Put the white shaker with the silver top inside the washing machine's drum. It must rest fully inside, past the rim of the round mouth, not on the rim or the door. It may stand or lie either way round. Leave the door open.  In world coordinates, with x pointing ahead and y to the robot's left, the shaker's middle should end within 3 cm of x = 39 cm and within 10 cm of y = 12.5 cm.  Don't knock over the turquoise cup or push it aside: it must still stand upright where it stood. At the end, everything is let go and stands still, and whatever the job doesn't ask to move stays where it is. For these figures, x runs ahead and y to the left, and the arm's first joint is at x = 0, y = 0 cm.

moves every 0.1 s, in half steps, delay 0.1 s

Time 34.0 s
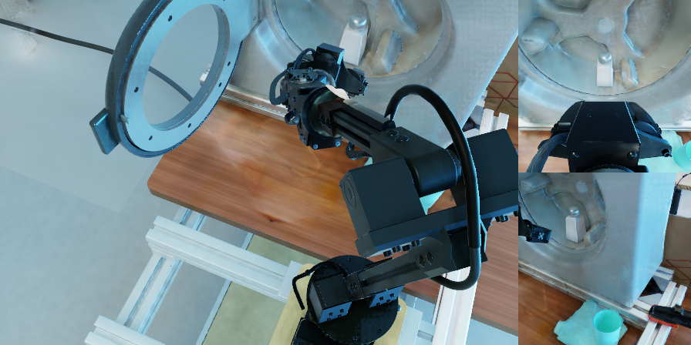C558 R524630371533557575408500540049

hold
hold
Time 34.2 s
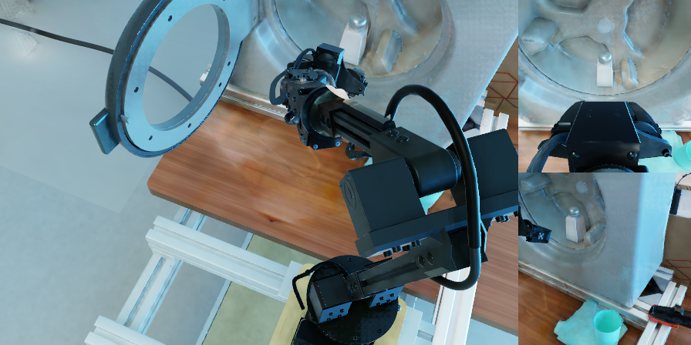C558 R524630371533557575408500540049

done
